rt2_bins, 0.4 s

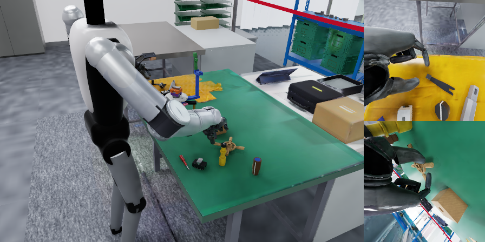R 439 -275 39, 25 -23 -94, 67 74 0, 25, tips 68 133 64, 40 133 143, 26 99 68, 2 107 72, -20 113 68. L 425 513 58, 55 -33 -76, -52 -85 0, 35, tips 52 -123 93, 5 -136 149, -8 -97 68, -29 -99 69, -49 -97 67. Camera -161 -1176 768, 38 77 -51, 90 -44 0

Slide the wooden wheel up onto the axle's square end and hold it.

0 130 126 118 128 128 128 196 128 128 128 128 128 128 128 128 128 128 128 128 128 128 128 128 128 128 128 128 128 166 128 128 128 128 128 128 128 128 128 128 128 128 128 128 128
